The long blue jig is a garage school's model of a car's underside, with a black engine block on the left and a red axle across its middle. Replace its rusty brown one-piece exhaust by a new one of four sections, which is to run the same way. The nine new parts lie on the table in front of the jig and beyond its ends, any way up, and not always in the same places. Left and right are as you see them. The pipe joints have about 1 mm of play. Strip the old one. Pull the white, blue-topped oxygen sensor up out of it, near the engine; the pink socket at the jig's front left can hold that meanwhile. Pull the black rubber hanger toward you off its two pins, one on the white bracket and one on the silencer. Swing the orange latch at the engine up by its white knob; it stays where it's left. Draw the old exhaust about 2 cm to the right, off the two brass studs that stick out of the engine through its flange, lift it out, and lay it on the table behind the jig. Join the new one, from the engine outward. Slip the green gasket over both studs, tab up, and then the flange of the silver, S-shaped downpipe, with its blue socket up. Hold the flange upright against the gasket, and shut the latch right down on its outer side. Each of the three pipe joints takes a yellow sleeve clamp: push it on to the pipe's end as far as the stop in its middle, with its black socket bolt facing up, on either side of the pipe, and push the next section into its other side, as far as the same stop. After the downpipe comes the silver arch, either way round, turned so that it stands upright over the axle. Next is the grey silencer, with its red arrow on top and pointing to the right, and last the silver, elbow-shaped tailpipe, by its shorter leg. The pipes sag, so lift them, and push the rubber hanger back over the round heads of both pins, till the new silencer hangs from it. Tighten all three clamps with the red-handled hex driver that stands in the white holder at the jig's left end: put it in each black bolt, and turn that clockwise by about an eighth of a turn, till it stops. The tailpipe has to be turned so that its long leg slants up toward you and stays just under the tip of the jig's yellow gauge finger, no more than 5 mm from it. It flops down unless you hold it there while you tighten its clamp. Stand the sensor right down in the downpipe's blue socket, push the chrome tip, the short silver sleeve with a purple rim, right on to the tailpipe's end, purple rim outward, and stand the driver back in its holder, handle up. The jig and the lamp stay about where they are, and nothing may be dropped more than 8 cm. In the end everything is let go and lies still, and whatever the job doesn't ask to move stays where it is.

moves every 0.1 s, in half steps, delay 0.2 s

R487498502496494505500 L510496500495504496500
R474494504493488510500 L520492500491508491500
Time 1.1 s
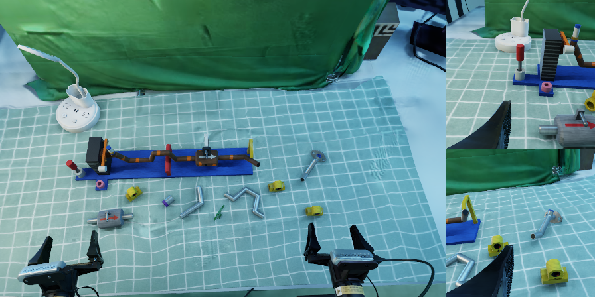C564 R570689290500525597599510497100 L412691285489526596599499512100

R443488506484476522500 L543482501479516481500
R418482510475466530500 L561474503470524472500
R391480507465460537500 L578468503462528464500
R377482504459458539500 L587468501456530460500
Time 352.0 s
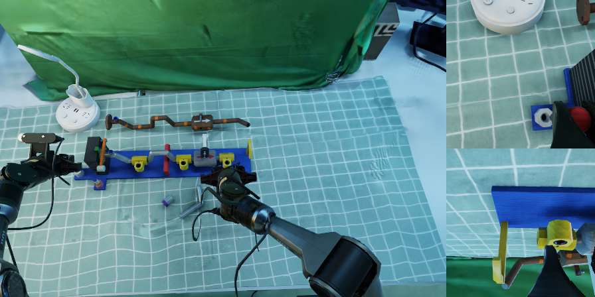C564 R507706335499576565400501497035 L397697339504581558600499495017

L488502501
L488502501
L491502501
L496500501
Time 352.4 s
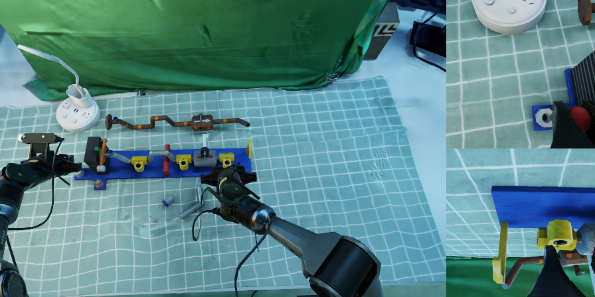C564 R507706335499576565400501497035 L396697339503581559600500496017

L497500500
hold
hold
L497502500
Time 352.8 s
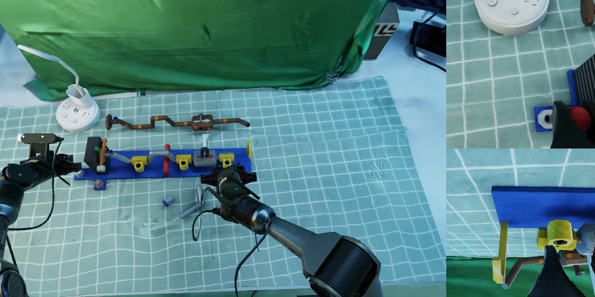C564 R507706335499576565400501497035 L396697339502581559600500496017

L496504498
L495506496
L496506498
hold
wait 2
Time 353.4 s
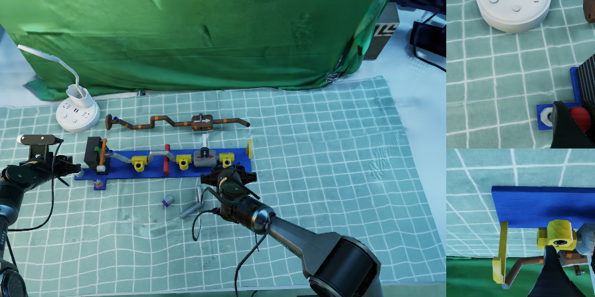C564 R507706335499576565400501497035 L395698338502581559600501496017

L500500500
L500502500
L500504500
L500506500
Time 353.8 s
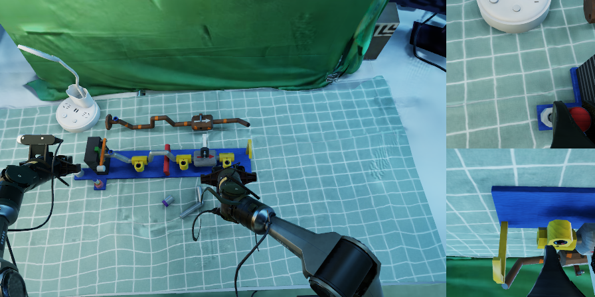C564 R507706335499576565400501497035 L395698338502581559600501496017

L500506500
L500506500
L500506500
L500504500
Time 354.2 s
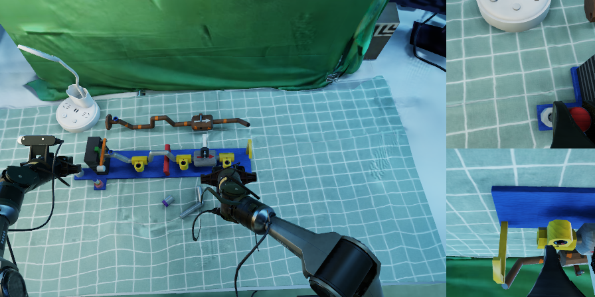C564 R507706335499576565400501497035 L395699338502581559600501496017

L500504500
hold
hold
hold
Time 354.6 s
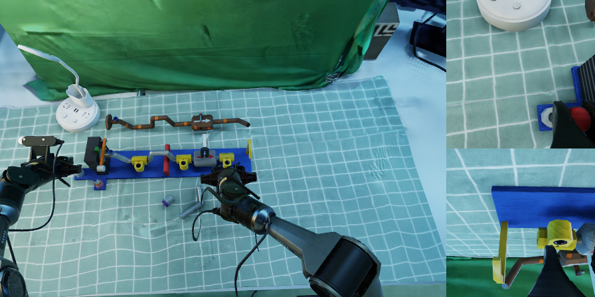C564 R507706335499576565400501497035 L395700338502580559600501496017

hold
R503498500497508507500 L502504499
R507498500497514512500 L502508499
R513496498493528525500 L500516500
R519492499491540536500 L503524500
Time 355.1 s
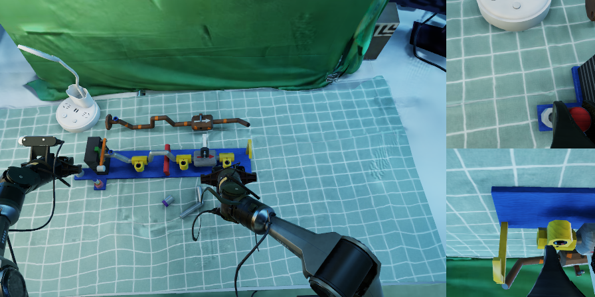C564 R507706334498576565400499499035 L395700338502580559600501496017

R526492499490550544500 L503524500
R528494497488556548500 L503518500
R526494496487558551500 L503510500
R526494496486558552500 L500506500
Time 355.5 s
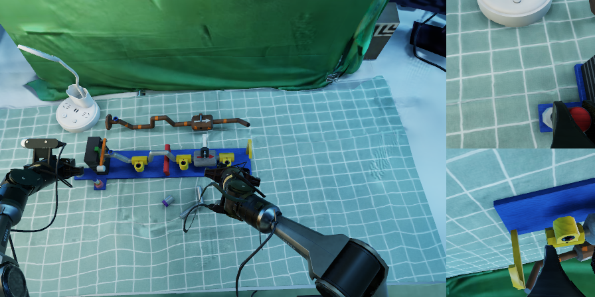C564 R511704334498579562405480524035 L395704338502580559600500497017

R524494495486558552500 L500502500497502500520
R522492496489556553500 L502502499497502500520
R518492497490556554500 L503492493499502498514
R518490497490556554500 L502484489
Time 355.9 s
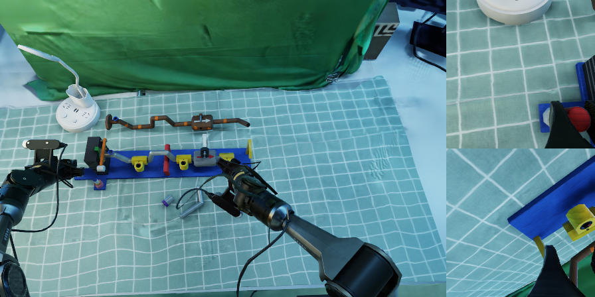C564 R516703332497583556426460554035 L395705338502581559600501496035

R517490500490556554500 L505466477500502500500
R517488500490556554500 L507450465500504503500
R517488500490558554500 L526448457498516511500
R517488500490558554500 L541458451497528517500
